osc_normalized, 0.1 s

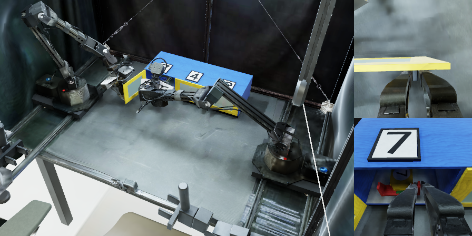R 214 112 80, 94 1 -35, 1 -100 0, 4. L 92 265 40, -9 -44 -90, -98 20 0, 8. Camera -963 -468 1076, 67 30 -68, 41 -91 0

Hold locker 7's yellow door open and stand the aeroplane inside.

[0.000, 0.000, 0.000, 0.000, 0.000, 0.000, 1.00, 0.000, 0.000, 0.000, 0.000, 0.000, 0.000, 0.90]
